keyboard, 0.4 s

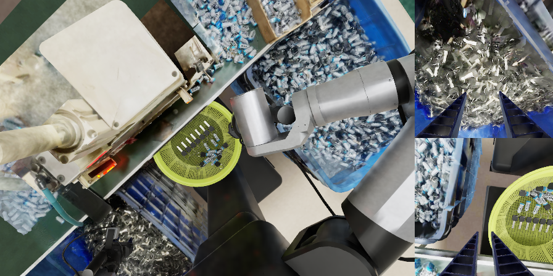R 111 702 -57, 13 99 -7, -63 2 -77, 22. L -370 890 -611, -1 100 -7, 100 0 -4, 54. Camera 756, 0 99 -17, 100 0 0

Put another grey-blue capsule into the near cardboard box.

R> a17 f3 s15 i2 e4 l1 x1 L> z2
